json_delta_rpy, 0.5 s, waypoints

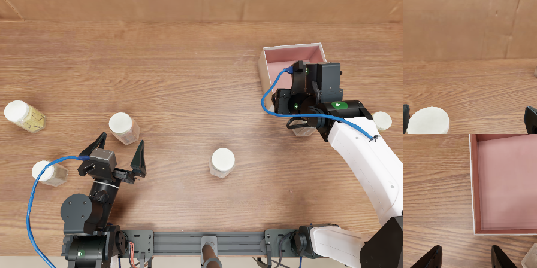R 379 -197 143, 54 17 -83, 7 -99 -15, 40. L 240 213 192, 97 -23 -6, -22 -97 6, 93. Camera 63 35 791, 31 -2 -95, 0 -100 2

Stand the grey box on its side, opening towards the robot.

{"right": {"position": {"x": 85.4, "y": 5.4, "z": -6.7}, "rotation": {"roll": -9.5, "pitch": 13.1, "yaw": 1.2}}}
